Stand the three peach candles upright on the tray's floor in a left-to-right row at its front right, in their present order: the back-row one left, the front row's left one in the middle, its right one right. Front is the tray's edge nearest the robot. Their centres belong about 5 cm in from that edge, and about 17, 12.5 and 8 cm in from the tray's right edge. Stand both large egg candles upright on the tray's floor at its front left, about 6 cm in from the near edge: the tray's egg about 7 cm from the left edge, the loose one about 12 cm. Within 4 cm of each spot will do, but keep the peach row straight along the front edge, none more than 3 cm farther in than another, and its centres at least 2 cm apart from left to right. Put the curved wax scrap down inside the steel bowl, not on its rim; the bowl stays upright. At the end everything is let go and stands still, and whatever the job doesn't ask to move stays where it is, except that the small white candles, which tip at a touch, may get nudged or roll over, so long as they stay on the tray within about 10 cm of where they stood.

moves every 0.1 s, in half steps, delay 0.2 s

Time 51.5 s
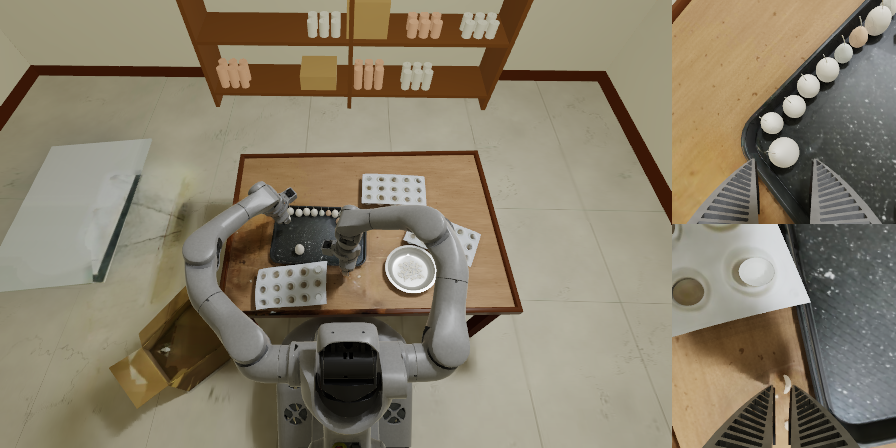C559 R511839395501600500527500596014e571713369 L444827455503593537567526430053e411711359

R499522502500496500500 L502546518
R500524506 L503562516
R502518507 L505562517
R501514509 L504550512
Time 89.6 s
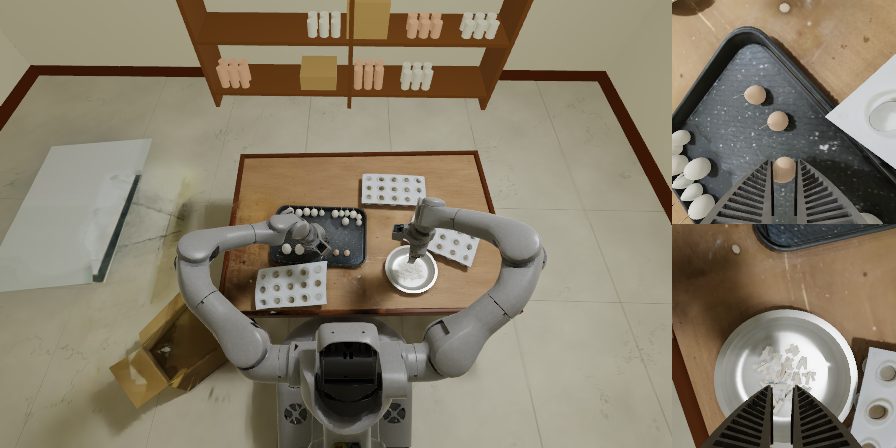C559 R572818400501600500526500597019e615697343 L488833422527593524431536438022e410705357

L503526486
L499522491
L500516494
L501508498
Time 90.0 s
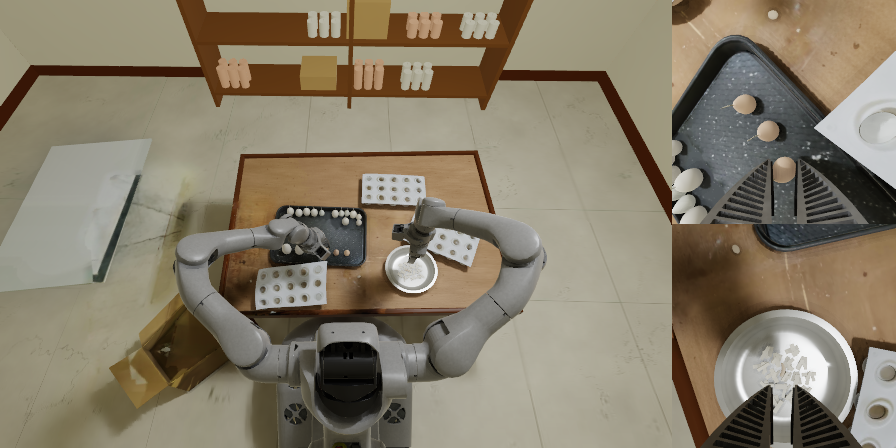C559 R572818400501600500526500597019e615697343 L489837420528593524430537438022e409707357

L500508500
L499512502
L501514503
L501512504
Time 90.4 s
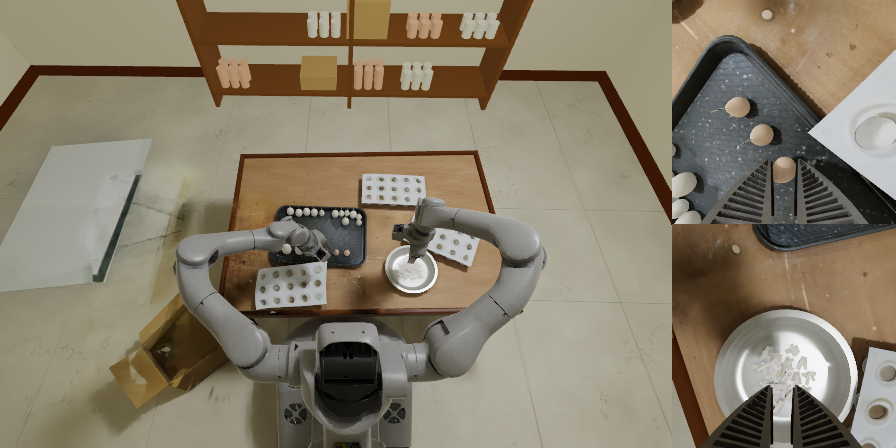C559 R572818400501600500526500597019e615697343 L489839419528593524431537438022e409708357

L499510504
L499506504
L501504503
hold
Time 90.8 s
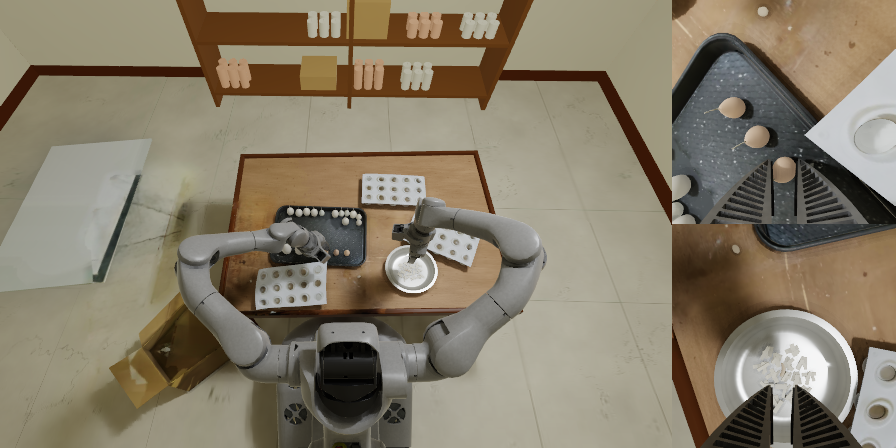C559 R572818400501600500526500597019e615697343 L488841419528593524431536438022e409709357

L501500504
L501500504
L501500504
hold
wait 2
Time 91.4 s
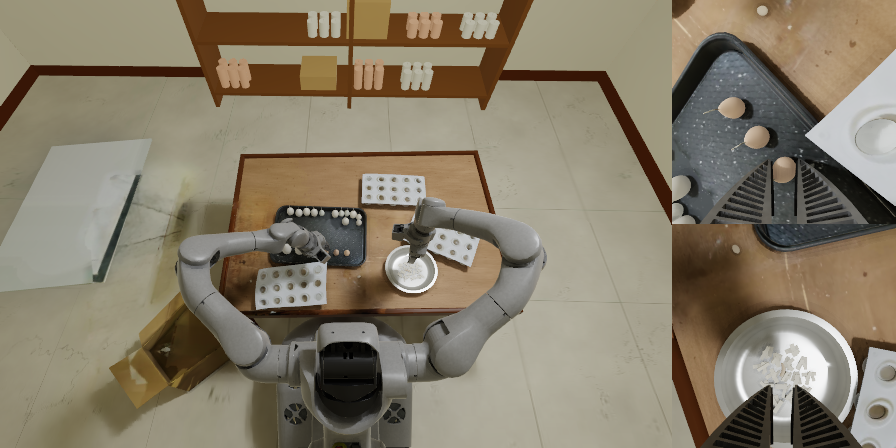C559 R572818400501600500526500597019e615697343 L489841420528593524430537438022e409710357

hold
L500500500500500500514
L500500500500500500510
L500500500500500500507
hold
